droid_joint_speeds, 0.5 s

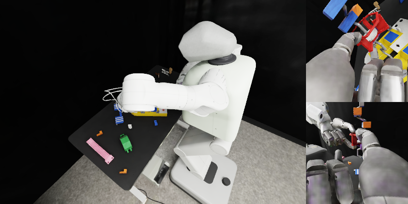R joints 86 -47 -37 114 64 24 0, 312 24 269, 45 68 58, 34 -73 59, 49, tips -52 -67 200, -49 -127 200, -24 -79 96, -4 -83 91, 16 -88 80. L joints 136 -45 -73 104 48 13 -15, 413 124 268, 3 -100 -8, -2 8 -100, 30, tips -45 75 197, -45 115 198, -25 76 100, -5 79 94, 14 83 85. Camera -22 656 935, 36 -57 -74, -84 -54 0

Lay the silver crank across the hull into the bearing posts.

[0.06, -0.08, -0.04, 0.11, -0.01, -0.18, 0.15, 0.46, 0.000, 0.000, 0.000, 0.000, 0.000, 0.000, 0.000, 0.000, 0.000, 0.000, 0.000, 0.000, 0.000, 0.000, 0.000, -0.08, 0.15, 0.10, 0.04, 0.19, -0.27, 0.07, 0.84, 0.000, 0.000, 0.000, 0.000, 0.000, 0.000, 0.000, 0.000, 0.000, 0.000, 0.000, 0.000, 0.000, 0.000, 0.000]
